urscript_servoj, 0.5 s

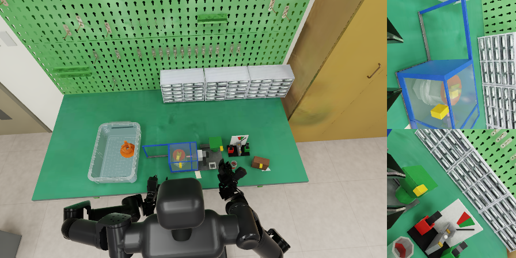R joints 25 -33 20 -116 -62 -17 -32, 427 -263 149, 94 -9 -33, -27 -77 -58, 37. L joints -35 64 -97 -129 57 -9 58, 358 128 150, 85 -23 -47, -27 -96 0, 59. Camera -109 -39 1425, 53 -3 -85, -8 -100 -1
servoj([0.4447, -0.5809, 0.3552, -2.0187, -1.0749, -0.2887, -0.5668]) # right
rq_move(166) # right
servoj([-0.6058, 1.1089, -1.6955, -2.2495, 0.9987, -0.1527, 1.0057]) # left
rq_move(113) # left

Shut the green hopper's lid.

servoj([0.5386, -0.6877, 0.3598, -2.1227, -0.9862, -0.2658, -0.6167]) # right
rq_move(168) # right
rq_move(110) # left
